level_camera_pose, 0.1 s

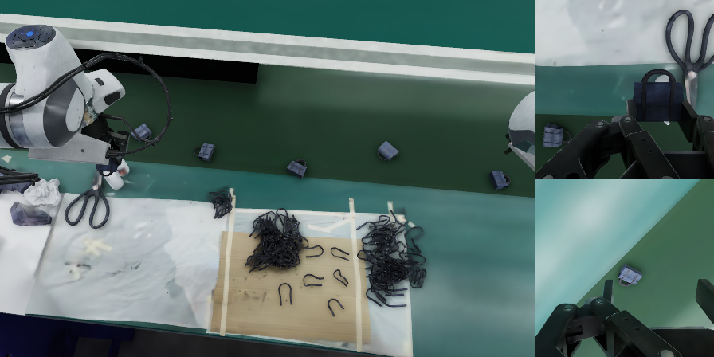R 518 748 423, 2 98 18, -62 -13 77, 76. L -343 788 462, 0 100 -1, -100 0 8, 41. Camera 966, 0 89 47, 100 0 0
R629687356502598518438487577076 L414697365500600499400500508041

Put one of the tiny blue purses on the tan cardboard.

R640706368500600509460492591075 L433695346500600500400500507001
